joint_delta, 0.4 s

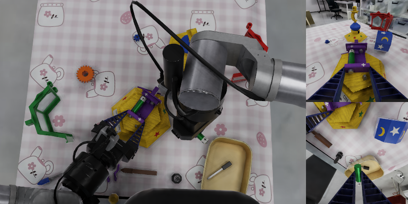R joints -89 -45 72 -105 -100 91 -54, 269 -86 149, -21 -2 -98, 68 -73 -13, 14. L joints -34 60 -95 -121 -68 55 -23, 312 68 64, 78 -56 -28, -59 -81 0, 52. Camera 162 15 968, 21 1 -98, 3 -100 0

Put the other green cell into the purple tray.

R485544510618452496601486 L500500500500500500500460
